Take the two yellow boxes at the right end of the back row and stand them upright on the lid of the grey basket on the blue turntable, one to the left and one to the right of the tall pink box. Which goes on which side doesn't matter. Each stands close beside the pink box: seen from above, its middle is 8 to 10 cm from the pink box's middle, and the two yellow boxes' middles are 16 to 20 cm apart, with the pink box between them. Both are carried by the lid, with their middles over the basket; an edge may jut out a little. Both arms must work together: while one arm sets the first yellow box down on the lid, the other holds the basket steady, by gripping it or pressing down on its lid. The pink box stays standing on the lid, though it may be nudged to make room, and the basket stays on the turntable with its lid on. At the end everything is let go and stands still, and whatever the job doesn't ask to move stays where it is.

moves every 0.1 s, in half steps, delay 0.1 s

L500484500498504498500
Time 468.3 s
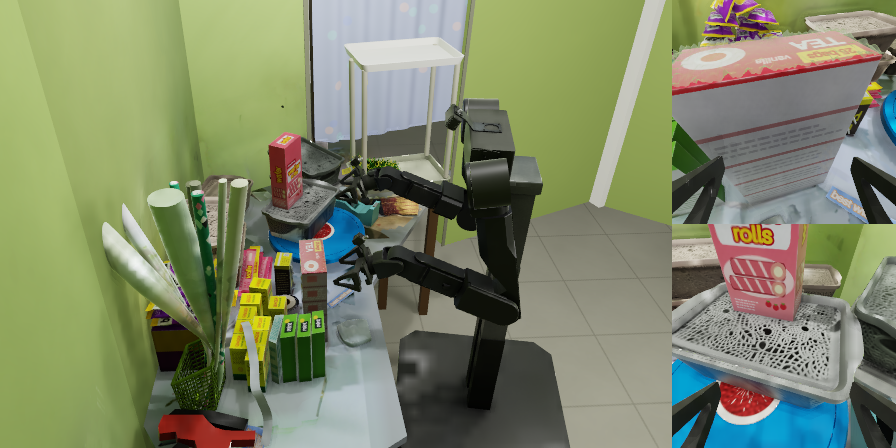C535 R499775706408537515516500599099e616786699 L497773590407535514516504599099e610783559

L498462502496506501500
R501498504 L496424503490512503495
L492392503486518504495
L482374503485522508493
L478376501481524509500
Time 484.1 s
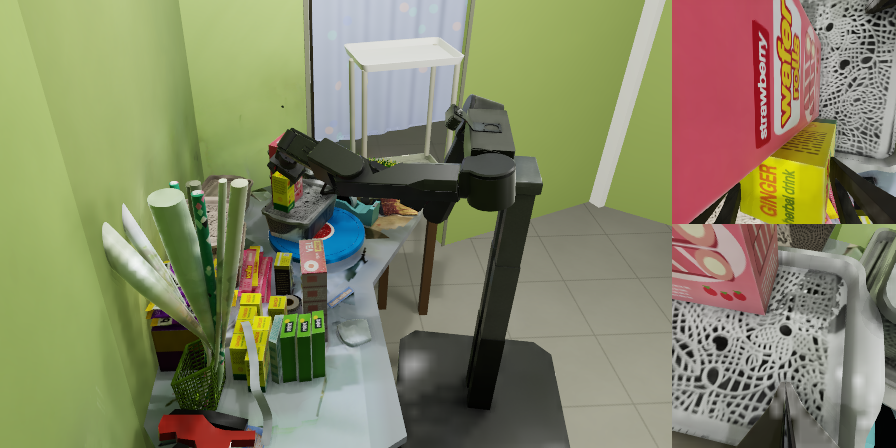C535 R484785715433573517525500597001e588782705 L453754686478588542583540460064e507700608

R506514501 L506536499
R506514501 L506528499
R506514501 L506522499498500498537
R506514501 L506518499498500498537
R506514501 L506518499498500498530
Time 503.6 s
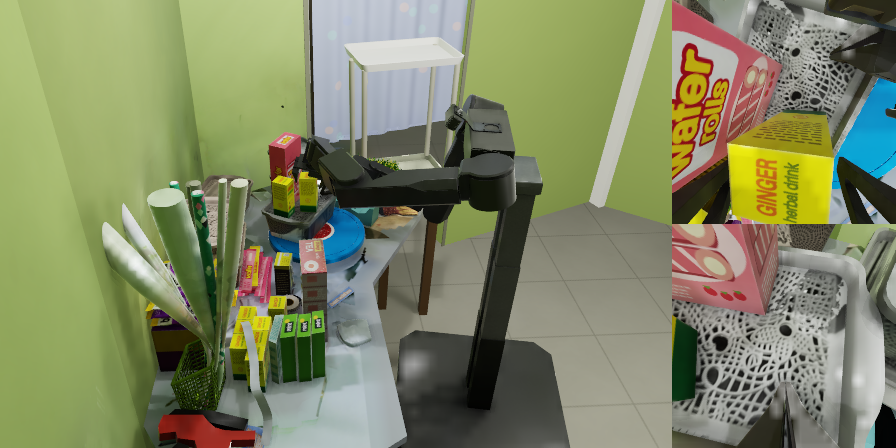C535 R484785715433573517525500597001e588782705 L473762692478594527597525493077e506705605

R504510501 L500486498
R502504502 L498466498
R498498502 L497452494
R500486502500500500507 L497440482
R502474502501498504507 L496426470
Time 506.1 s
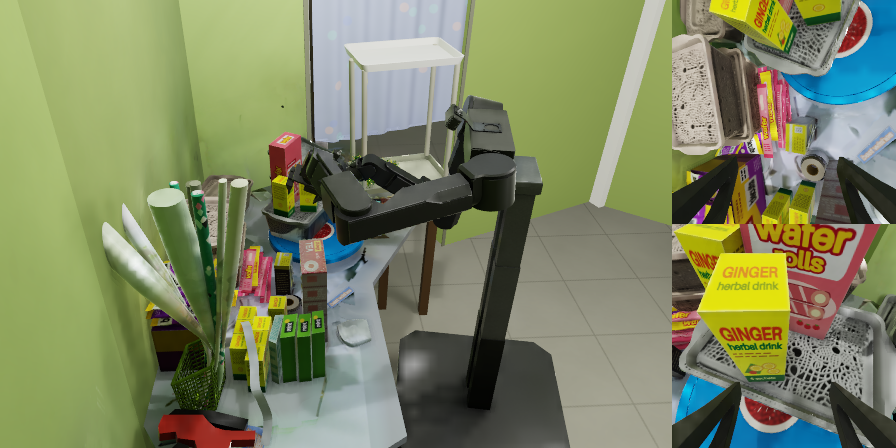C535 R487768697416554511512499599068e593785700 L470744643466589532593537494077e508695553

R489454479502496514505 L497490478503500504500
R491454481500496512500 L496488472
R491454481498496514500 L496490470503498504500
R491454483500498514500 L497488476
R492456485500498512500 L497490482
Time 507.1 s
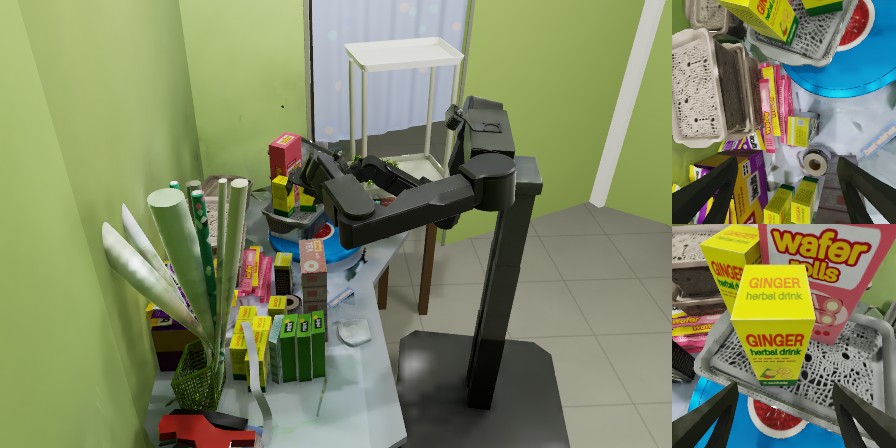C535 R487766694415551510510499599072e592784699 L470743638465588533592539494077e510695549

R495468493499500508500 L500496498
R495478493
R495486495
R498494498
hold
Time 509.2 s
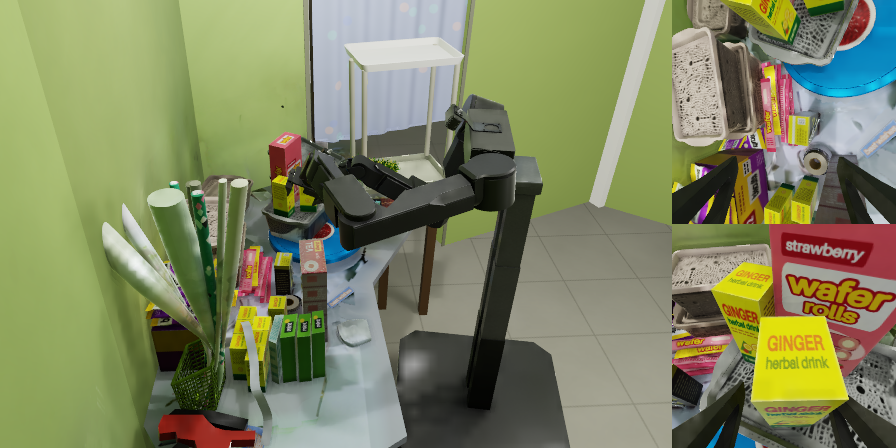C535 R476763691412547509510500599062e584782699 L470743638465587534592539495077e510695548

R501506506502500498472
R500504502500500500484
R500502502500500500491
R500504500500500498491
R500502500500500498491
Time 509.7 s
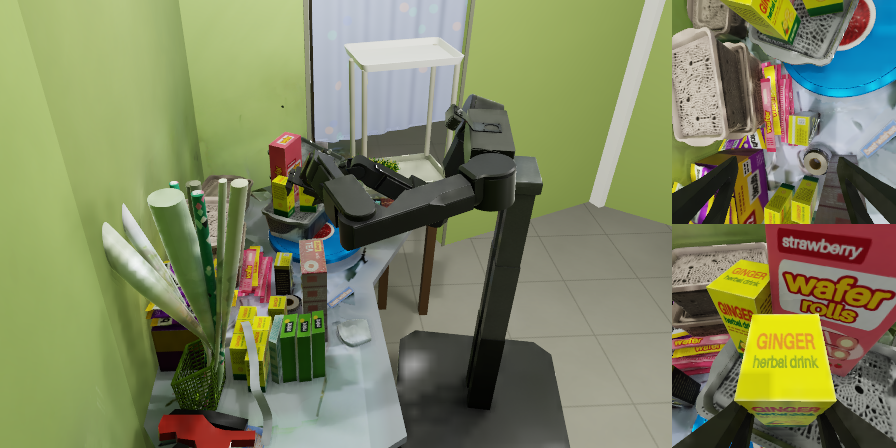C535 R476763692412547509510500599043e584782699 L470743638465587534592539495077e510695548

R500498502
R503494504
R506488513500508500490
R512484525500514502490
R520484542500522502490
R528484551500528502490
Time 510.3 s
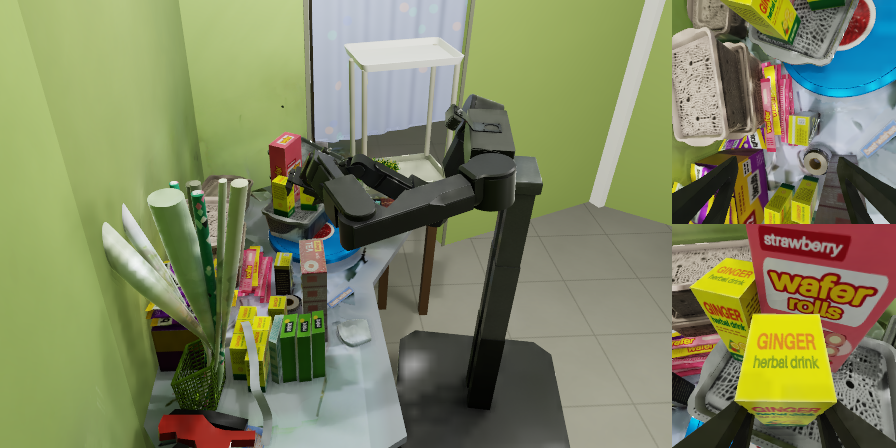C535 R477763696414549515516499599043e583782700 L470743638465587534592539495077e510695548

R528482556499530504490
R530488556499528504490
R528492554499522504490e515502508
R524492553497516505490e514500516
R513490549500512502490
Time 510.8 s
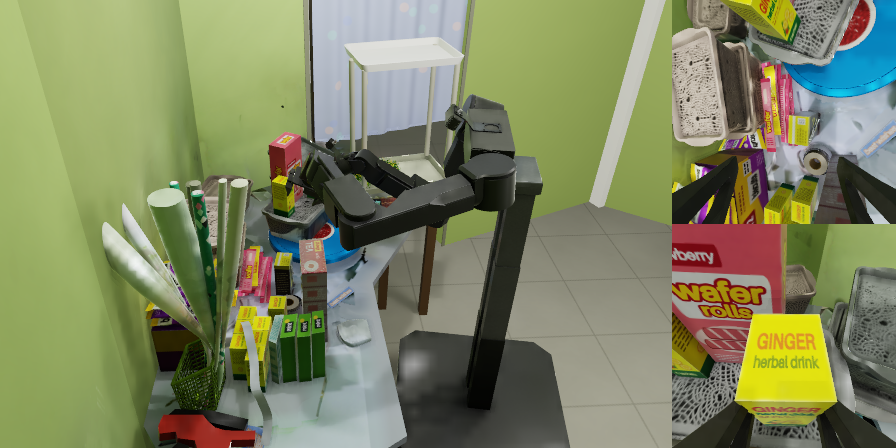C535 R482762711419548534538499592043e585783700 L470743638465587534592539495077e510695548

R508490551500512502490
R491492534500506502490
R477494524
R466488517
R466484515
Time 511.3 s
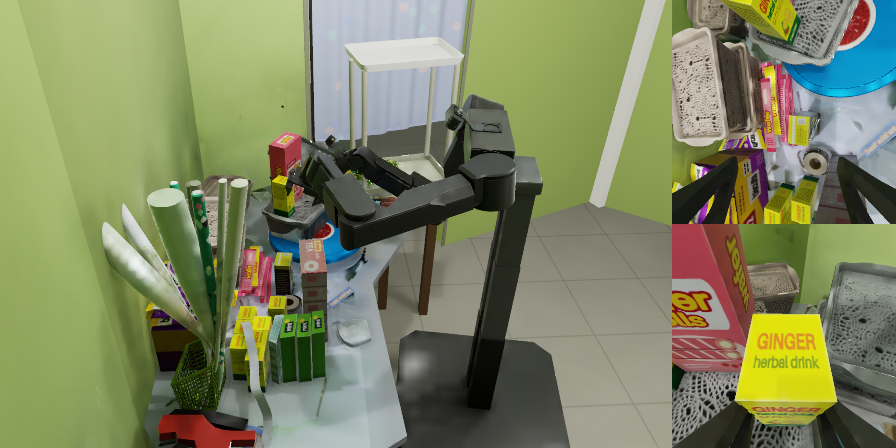C535 R482763719422549538544499590043e585782703 L470743638465587534592539495077e510695548

R477488509
R483492509
R483490507
R481488507
R481486507
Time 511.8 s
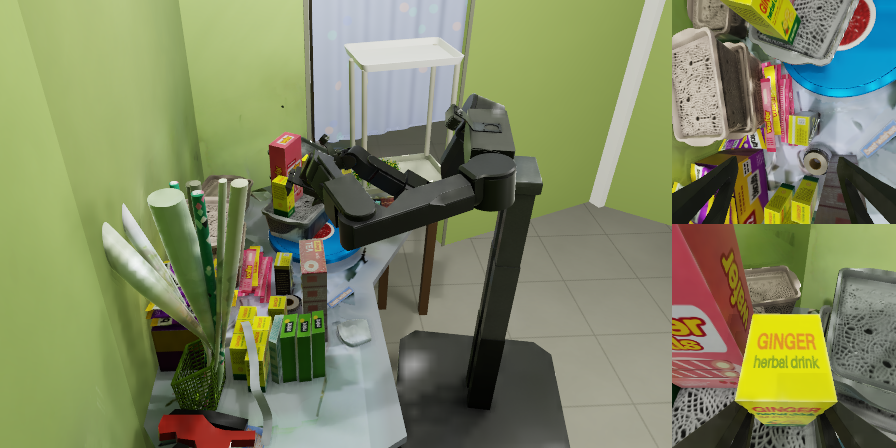C535 R477763720422549539544499590043e580780703 L470743638465587534592539495077e510695548

R487488506
R487488506
R484488504
R488486504
R494486503
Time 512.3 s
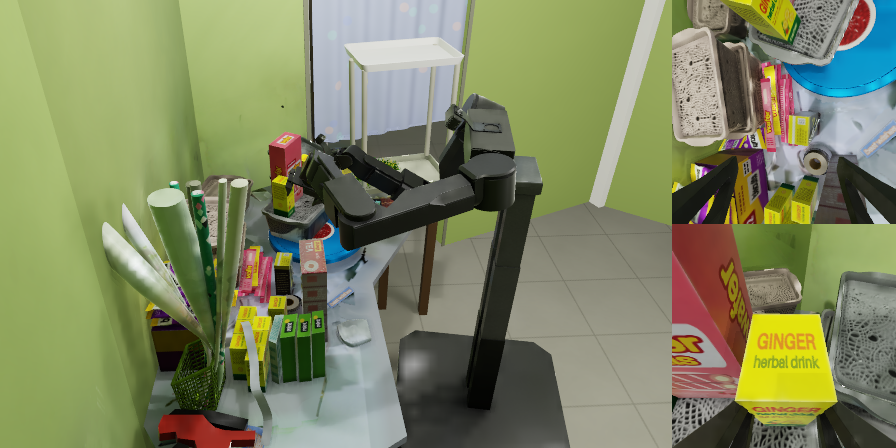C535 R474763721422549539544499590043e578779704 L470743638465587534592539495077e510695548

R498486502
R498488502
R498486502
R498488500
R498492500
R500496500
R500498500
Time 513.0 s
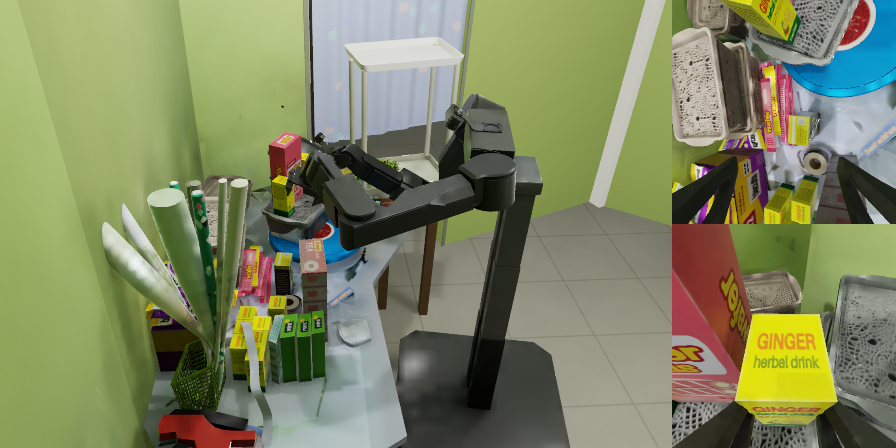C535 R473762722422548539544499590043e577779704 L470743638465587534592539495077e510695548

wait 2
R500502498
R500508498
R500516498
R502522498
R504528497
R504530497
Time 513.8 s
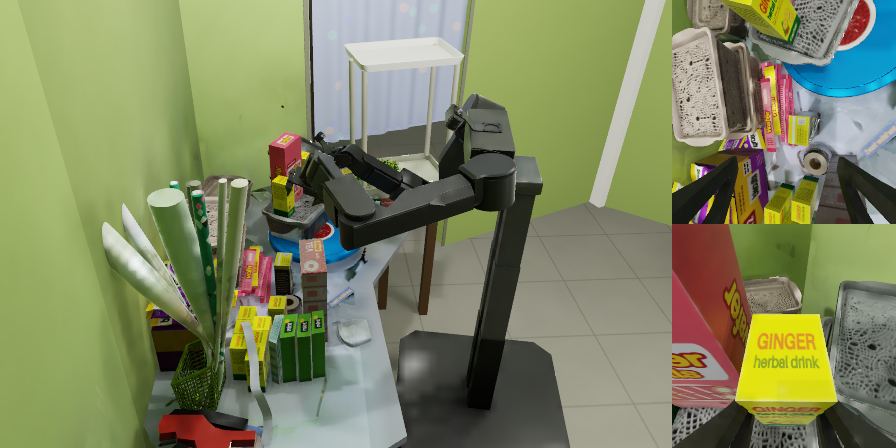C535 R472761722420546539544500590043e577779704 L470743638465587534592539495077e510695548

R504528497499502496518
R506526497499502496518
R504522497497500496514
R506524497
R506524499
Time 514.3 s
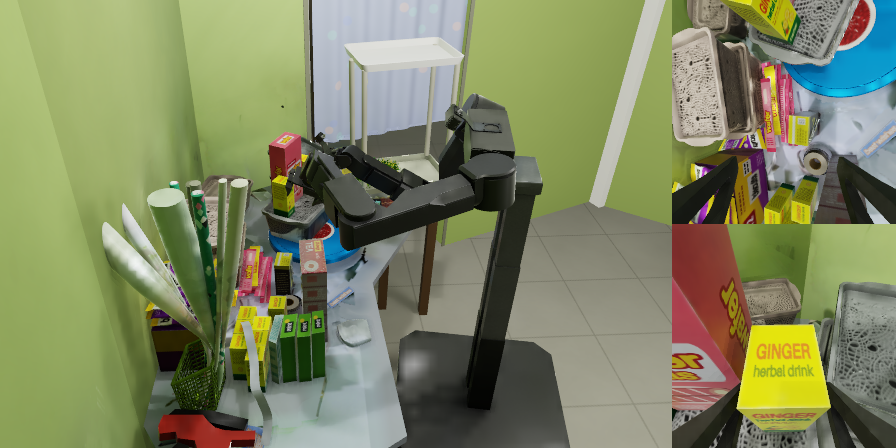C535 R472761722420545540544500590060e578779704 L470743638465587534592539495077e510695548

R506522497
R504520499
R506512497499500496507
R509504495500500498507
R515498492500500500513
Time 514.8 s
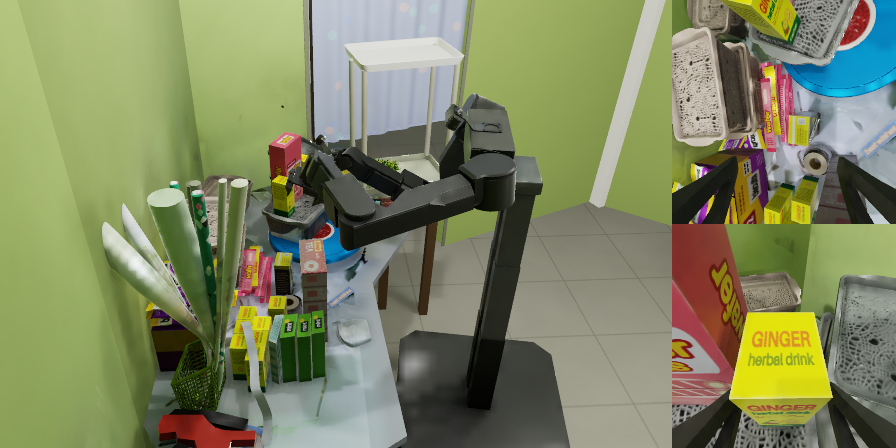C535 R473764722421547539544499590064e579780704 L470743638465587534592539495077e510695548

R519494489500500500509
R526486482500500502505
R529480480
R540478470
R547476463
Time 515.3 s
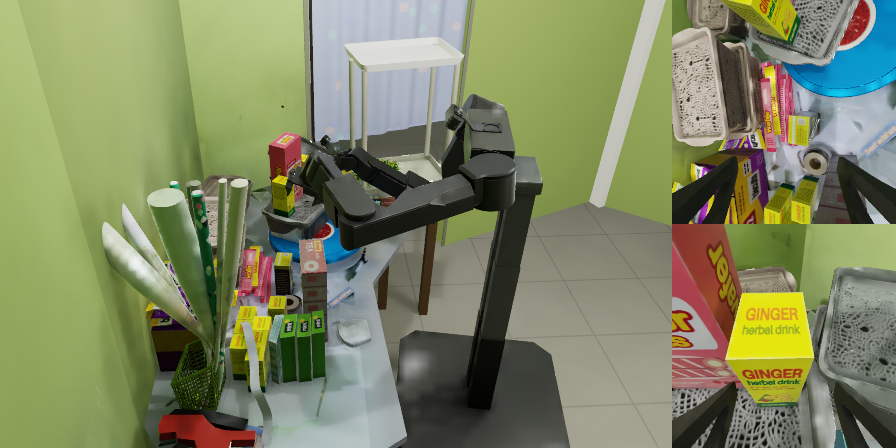C535 R479764721422548540545499589074e583781703 L470743638465587534592539495077e510695548

R555474460
R553474460
R542476468
R532478473
R529480476
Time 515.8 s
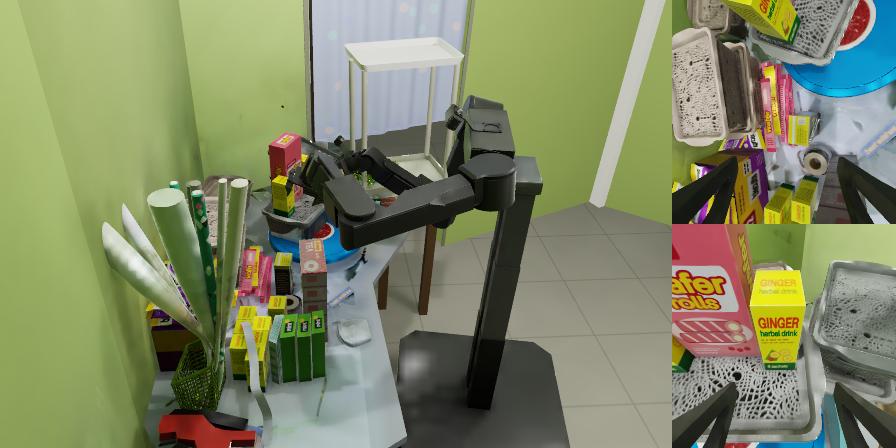C535 R490761715422548540545499589074e590784700 L470743638465587534592539495077e510695548

R527486476
R521488479
R518488483
R512488484
R512488484e505500503
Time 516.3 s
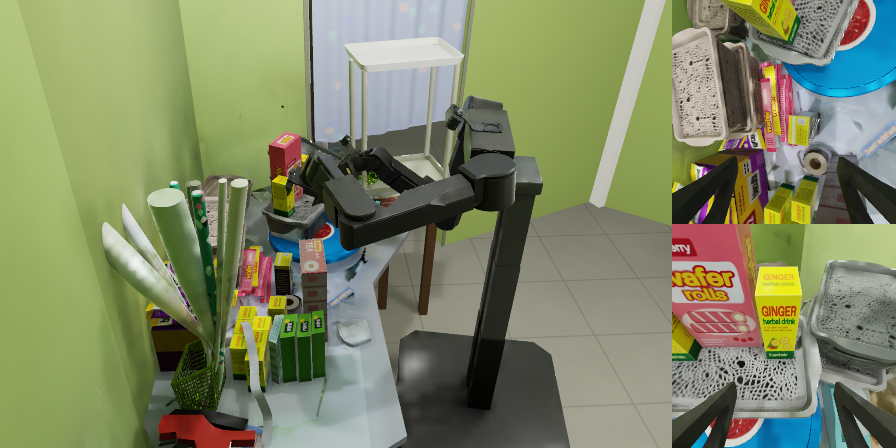C535 R496759712422547540545499589074e594785698 L470743638465587534592539495077e510695548

R512490484e507500503
R514488486
R513490490
R509490493
R503492495
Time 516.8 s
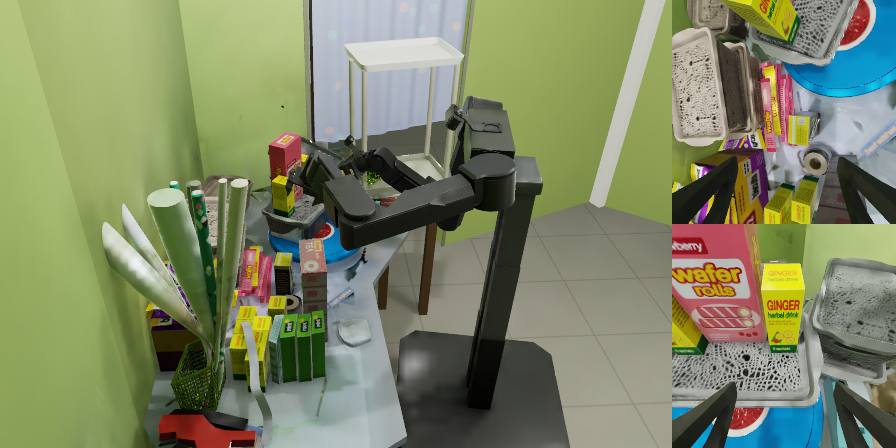C535 R498758710421548539545500590074e595785698 L470743638465587534592539495077e510695548

R503492495
R503494495
R501494496
R502496498
hold
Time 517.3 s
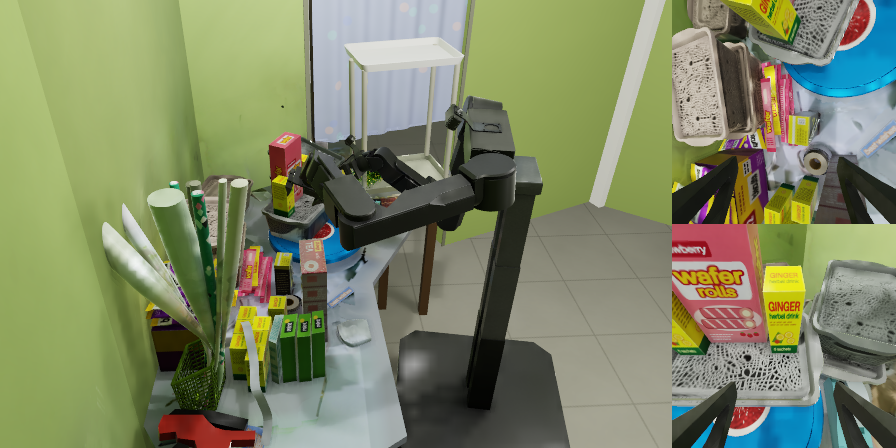C535 R498758709421547539544500590074e595785698 L470743638465587534592539495077e510695548

hold
hold
hold
hold
hold
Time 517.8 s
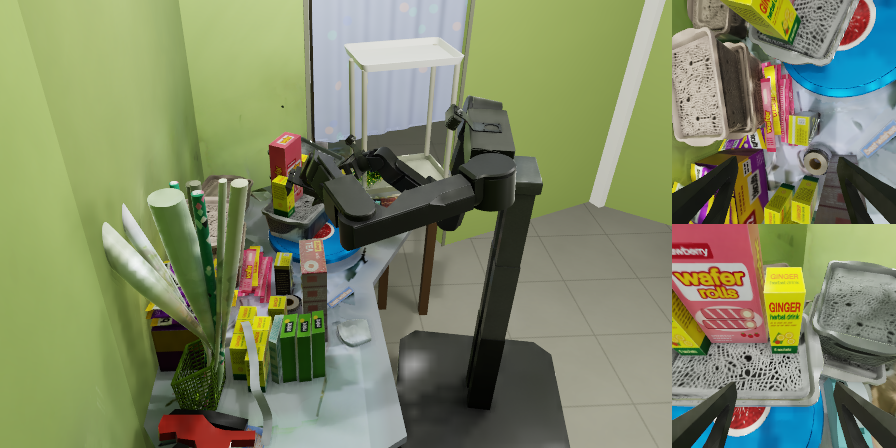C535 R498757709421547539544500590074e595785698 L470743638465587534592539495077e510695548

hold
hold
hold
hold
hold
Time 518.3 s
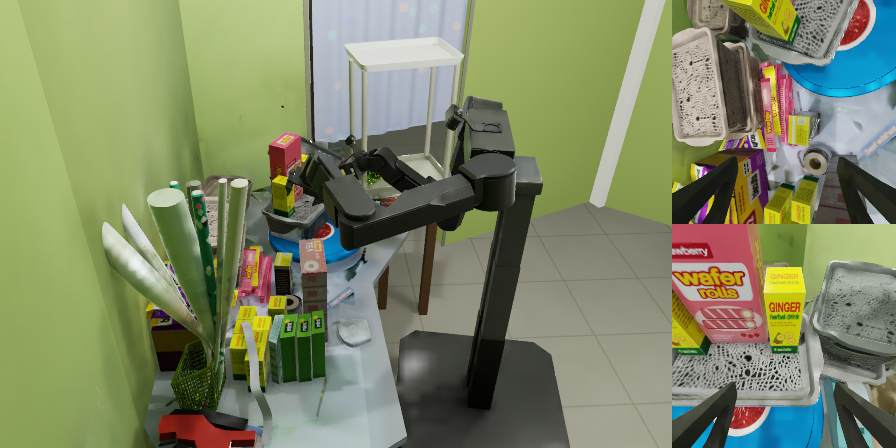C535 R498757709421547539544500590074e595785698 L470743638465587534592539495077e510695548

hold
hold
hold
hold
hold
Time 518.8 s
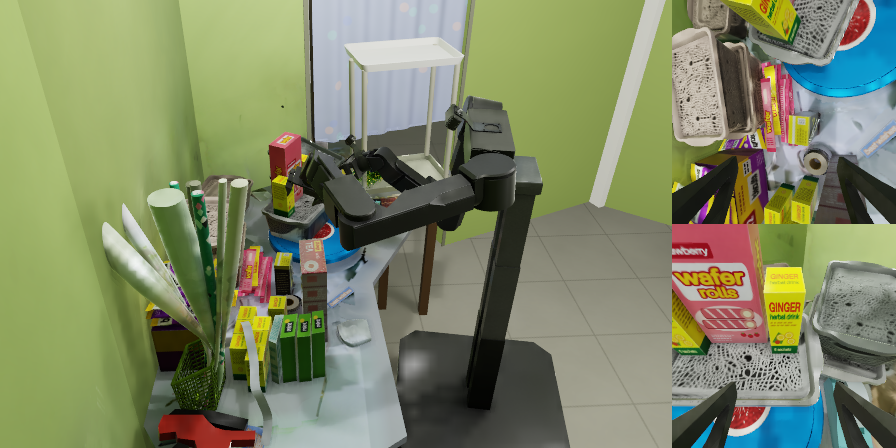C535 R498757709421547539544500590074e595785698 L470743638465587534592539495077e510695548

done
